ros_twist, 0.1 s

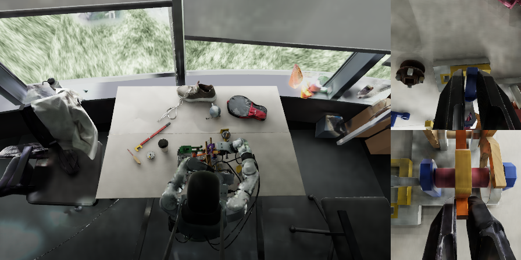R 335 -93 51, -8 63 -77, 99 13 0, 10. L 183 -88 60, 24 15 -96, -11 99 13, 11. Camera -92 37 1154, 46 1 -89, 7 -100 2

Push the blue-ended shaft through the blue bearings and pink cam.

right_twist: {linear: {x: 0.000, y: 0.000, z: 0.000}, angular: {x: 0.00, y: 0.00, z: 0.00}}
right_gripper: {position: 0.000}
left_twist: {linear: {x: 0.018, y: 0.003, z: -0.002}, angular: {x: 0.00, y: -0.02, z: 0.04}}
left_gripper: {position: 0.000}
